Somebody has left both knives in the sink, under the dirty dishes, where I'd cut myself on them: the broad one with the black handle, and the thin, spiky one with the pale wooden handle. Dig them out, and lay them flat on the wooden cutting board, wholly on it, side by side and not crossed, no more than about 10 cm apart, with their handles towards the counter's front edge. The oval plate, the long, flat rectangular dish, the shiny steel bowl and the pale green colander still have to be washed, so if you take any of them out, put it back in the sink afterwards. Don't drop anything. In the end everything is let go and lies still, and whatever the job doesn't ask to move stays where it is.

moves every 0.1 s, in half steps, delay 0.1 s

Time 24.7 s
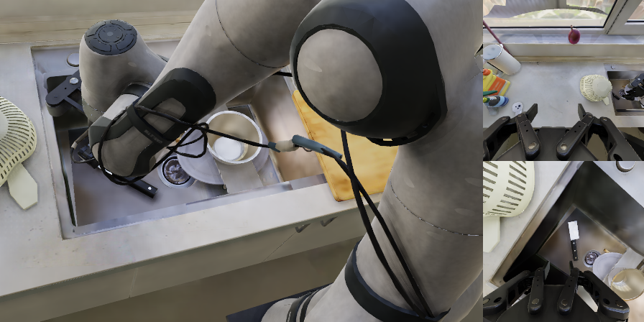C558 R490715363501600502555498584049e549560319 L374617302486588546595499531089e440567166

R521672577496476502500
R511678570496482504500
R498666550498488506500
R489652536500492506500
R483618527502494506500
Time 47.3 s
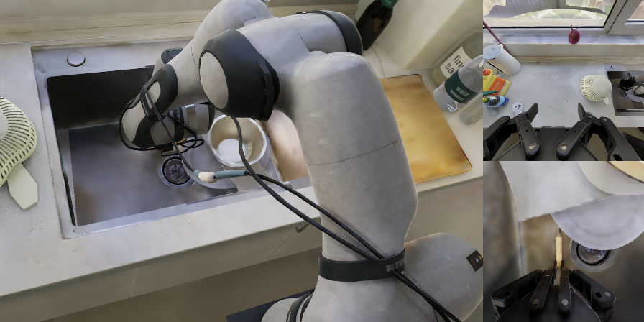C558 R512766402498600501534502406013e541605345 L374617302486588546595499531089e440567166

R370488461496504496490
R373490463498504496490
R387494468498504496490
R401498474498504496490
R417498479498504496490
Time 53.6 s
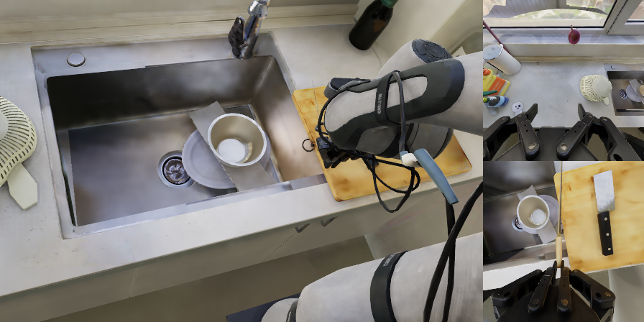C558 R604694363500600501599500517013e589541288 L374617302486588546595499531089e440567166

R598552502498466500490
R564566506498478498490
R538564505498486496490
R524556503498490496490
R514540503498492498490
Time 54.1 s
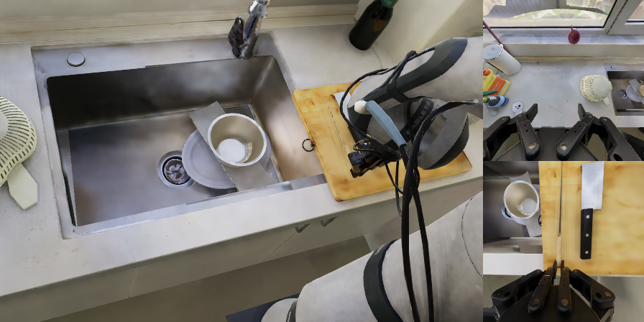C558 R620702363499600500595501532013e588544300 L374617302486588546595499531089e440567166

R512528504
R510514504
R508506502
R504502502
hold
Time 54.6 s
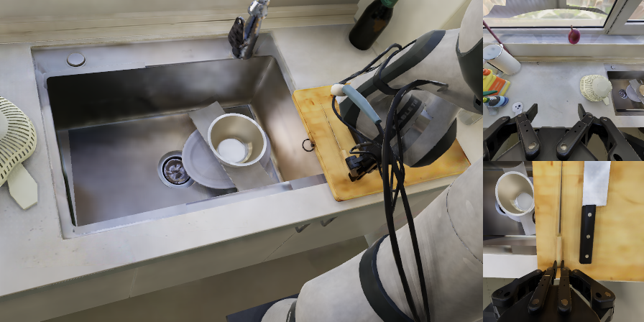C558 R622706363500600498594500534013e585547308 L374617302486588546595499531089e440567166

hold
hold
hold
hold
hold
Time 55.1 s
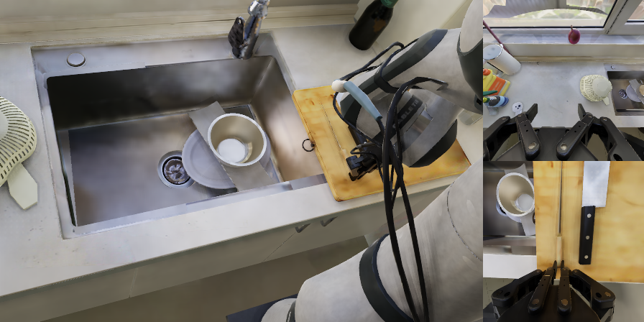C558 R622706364500600499594501535013e586547308 L374617302486588546595499531089e440567166

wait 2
R498500496
R498502496
R498502496
R500502498500500500517
R500502500500500500517
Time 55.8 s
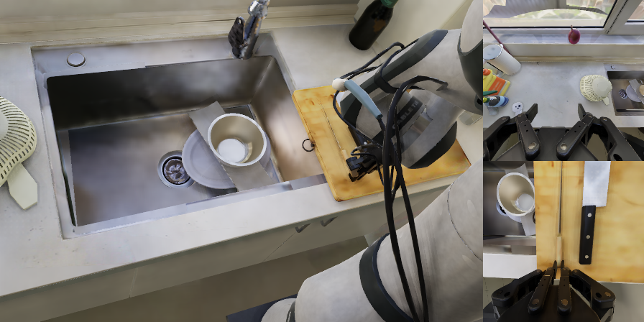C558 R622706363500600499594501535013e586547308 L374617302486588546595499531089e440567166

R500500500500500500517
R500500500500500500508
hold
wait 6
R500470500
R498440500
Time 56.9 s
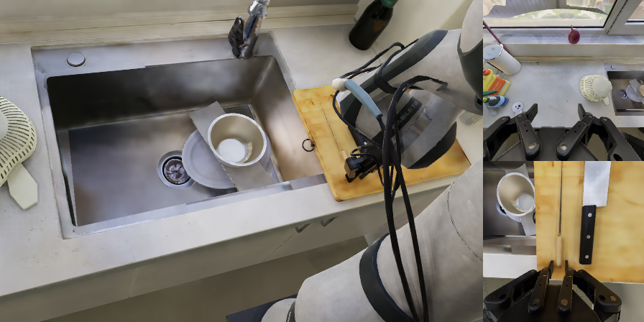C558 R622706363500600499594501535030e586546307 L374617302486588546595499531089e440567166

R448424490502498500500
R387418480504496506500
R329436466504494508508
R296452458504492510508
R288466452504492510510
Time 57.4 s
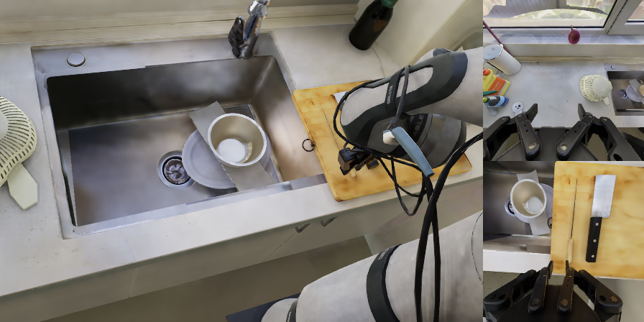C558 R611697363502600500592498540035e589542292 L374617302486588546595499531089e440567166

R292474450502490508500
R300478450502490504508
R306480453500490502500
R310482453500490502507
R310486455500490502500
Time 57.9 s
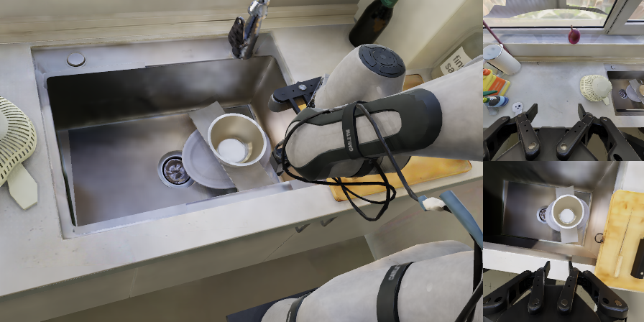C558 R573693356498600503588500547046e588540279 L374617302486588546595499531089e440567166

R310488455500490504507
R308492457502490504500
R308494459502490504500
R309498465502490502500
R307504469502490500505
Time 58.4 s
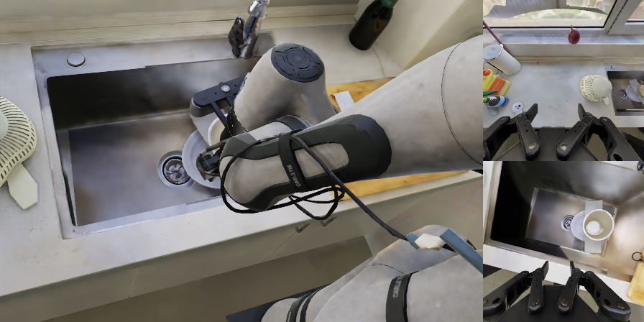C558 R538691348495600506583501556053e583540279 L374617302486588546595499531089e440567166

R305510471502490500505
R303516471500490500506
R303520471500490500500
R301520474500490500500
R299522474500490500500
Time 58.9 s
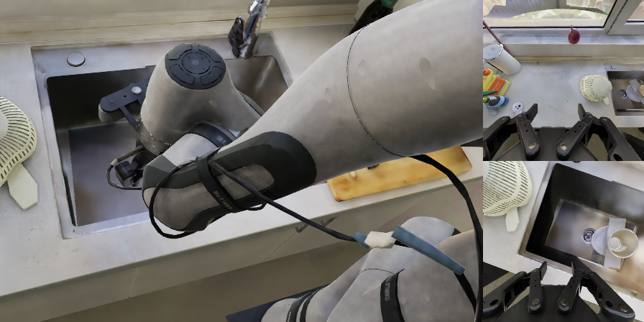C558 R504690342492599509577501563061e570541285 L374617302486588546595499531089e440567166

R301522474502488500500
R303524475502488498500
R321534485502490496505
R342544496500494494505
R378548507500496492500
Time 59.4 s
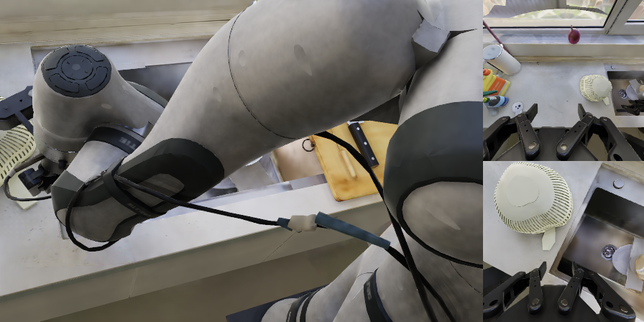C558 R469691336487599509571503570064e554547293 L374617302486588546595499531089e440567166

R406548514500498492500
R442538512502500492500
R468526509502502492500
R486516505502502492500
R496508502502502492500
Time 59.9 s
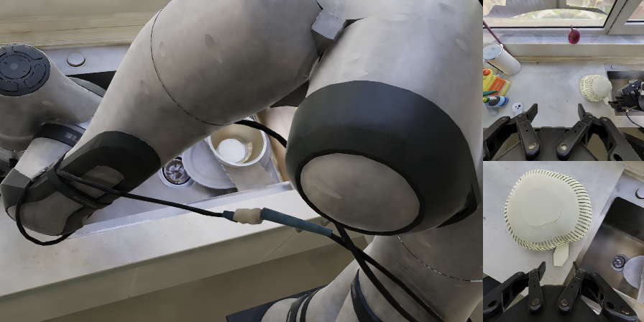C558 R455697337487599508570503572066e542553299 L374617302486588546595499531089e440567166

R500504502502502492500
R502504500502502492500
R500504500502502492500
R500504502
R500504502
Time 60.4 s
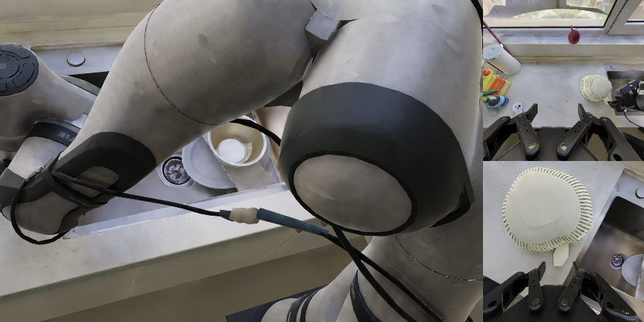C558 R454697337490599509570501571066e541554299 L374617302486588546595499531089e440567166

R500504504
hold
hold
hold
hold
